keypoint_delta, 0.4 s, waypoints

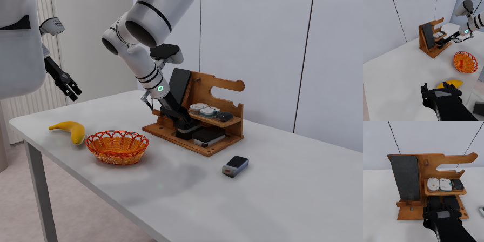R 0 311 817, 40 80 45, 75 0 -66, 45. L -338 252 912, 57 82 7, 12 0 -99, 61. Camera 371, 0 35 94, 100 0 0

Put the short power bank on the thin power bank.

R507500508509499492489500510 L500500500500500495499500504
